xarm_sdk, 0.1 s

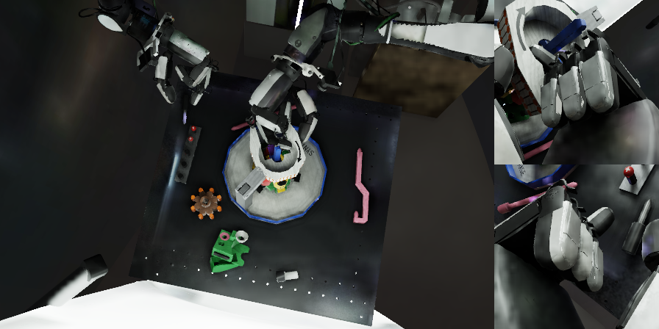R 329 -211 52, 65 7 -75, 12 -99 1, 30, tips 19 99 73, 20 44 78, 16 74 8, 35 72 0, 52 73 -14. L 405 49 153, 54 48 -69, 64 -77 -4, 16, tips 33 -88 66, 30 -45 68, 20 -72 11, 36 -69 -3, 50 -67 -14. Camera 735 22 1182, -25 -5 -97, -22 98 0
right.set_servo_cartesian([328.9, -211.3, 51.8, 179.0, -41.0, 7.7])
right.set_gripper_position(270)
right.move_thumb(19.1, 99.3, 72.9)
right.move_index(20.0, 43.6, 78.0)
right.move_middle(15.9, 74.3, 8.5)
right.move_ring(35.2, 72.4, -0.4)
right.move_little(51.5, 73.1, -14.1)
left.set_servo_cartesian([405.4, 48.7, 152.9, -176.8, -46.5, 37.4])
left.set_gripper_position(139)
left.move_thumb(32.8, -88.5, 66.1)
left.move_index(30.1, -45.0, 68.0)
left.move_middle(20.5, -71.8, 11.4)
left.move_ring(35.6, -69.5, -3.0)
left.move_little(50.0, -67.5, -14.5)

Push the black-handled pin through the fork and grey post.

right.set_servo_cartesian([320.7, -208.3, 42.4, 180.3, -39.9, 7.9])
right.set_gripper_position(253)
left.set_servo_cartesian([405.3, 48.6, 153.1, -176.8, -46.6, 37.4])
left.set_gripper_position(0)
left.move_thumb(32.8, -88.7, 66.1)
left.move_index(30.2, -44.2, 68.3)
